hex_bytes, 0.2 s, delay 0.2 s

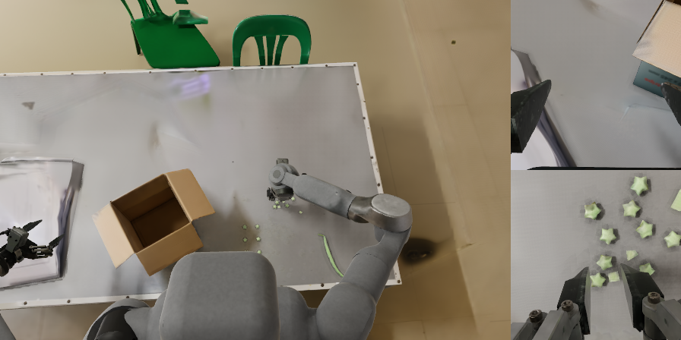R 107 1416 481, -1 100 9, 100 1 1, 28. L -617 1179 305, 38 59 71, 87 3 -49, 88. Camera 1453, 1 92 39, 100 -1 0

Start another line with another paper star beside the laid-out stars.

7FC80F86D7F27FD80EBDF800800800800800800000
